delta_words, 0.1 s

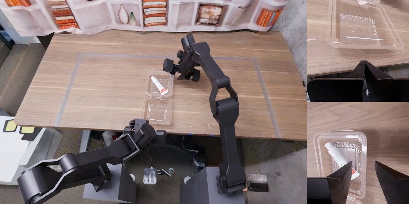R 113 756 575, -35 92 14, 92 37 -10, 36. L -9 790 304, 36 66 66, 93 -28 -22, 0. Camera 826, 0 87 49, 100 0 0

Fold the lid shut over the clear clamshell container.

R left 2 down 4 away 1 tipaway 0 open 1 L down 1 away 3
